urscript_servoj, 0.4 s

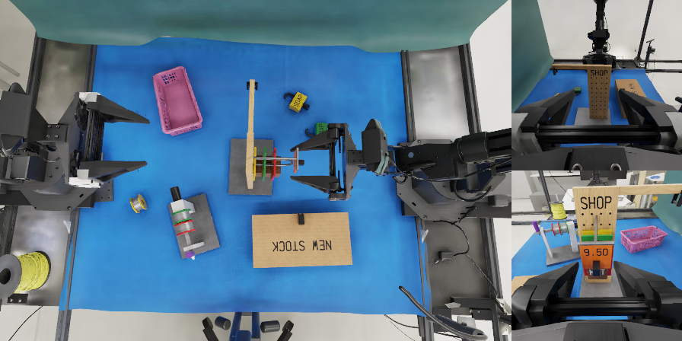R joints 0 -11 69 -3 -52 4, 0 -103 171, 0 99 -15, 100 0 -1, 51. L joints 1 -55 69 -1 -15 0, 4 179 291, 2 -100 -6, -100 -2 1, 65. Camera -132 -15 771, 19 0 -98, 2 -100 1
servoj([-0.0002, -0.1889, 1.2105, -0.0476, -0.9095, 0.0657]) # right
rq_move(55) # right
servoj([0.0208, -0.9668, 1.1974, -0.0244, -0.2535, 0.0068]) # left
rq_move(0) # left

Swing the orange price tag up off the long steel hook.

servoj([-0.0001, -0.1877, 1.2107, -0.0436, -0.9200, 0.0657]) # right
rq_move(65) # right
